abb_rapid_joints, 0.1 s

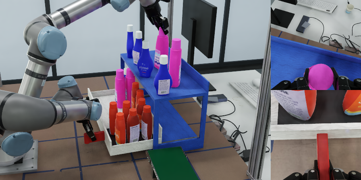R joints 148 -42 66 -126 -106 53, 387 357 66, 31 2 -95, 6 -100 0, 18. L joints -65 -116 -47 -77 87 4, 772 568 490, 47 17 -87, 34 -94 0, 41. Camera 269 -1102 1005, 19 88 -43, 98 -21 0
T_ROB_R: MoveAbsJ [148.3,-42.0,66.3,-126.1,-106.2,52.8], vmax, fine, tool0;
T_ROB_R: g_MoveTo 17.5;
T_ROB_L: MoveAbsJ [-65.1,-116.2,-46.7,-76.6,86.8,3.9], vmax, fine, tool0;
T_ROB_L: g_MoveTo 41.3;

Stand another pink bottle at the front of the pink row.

T_ROB_R: MoveAbsJ [148.3,-42.2,66.3,-126.0,-106.2,52.8], vmax, fine, tool0;
T_ROB_R: g_MoveTo 0.1;
T_ROB_L: MoveAbsJ [-64.6,-115.0,-42.8,-81.6,86.0,5.3], vmax, fine, tool0;
T_ROB_L: g_MoveTo 0.9;
